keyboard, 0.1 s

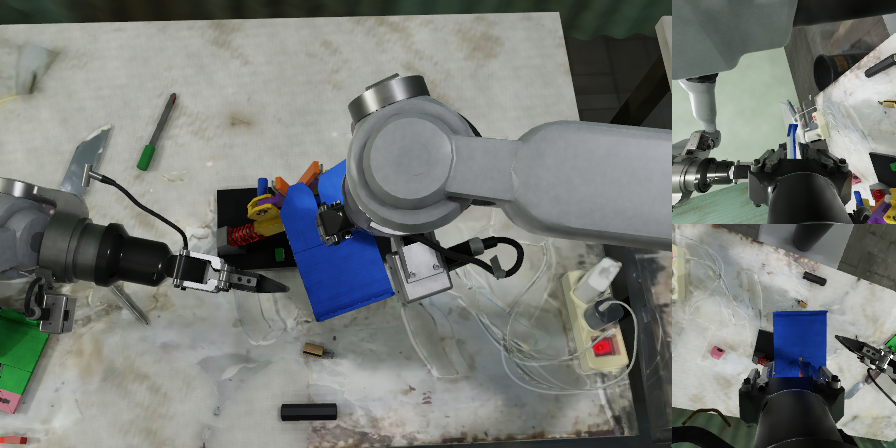R 17 734 276, -13 97 22, -94 -4 -35, 43. L -64 747 208, 98 16 -15, -12 97 23, 20. Camera 996, 0 94 35, 100 0 0

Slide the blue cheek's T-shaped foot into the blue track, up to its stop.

R> x43
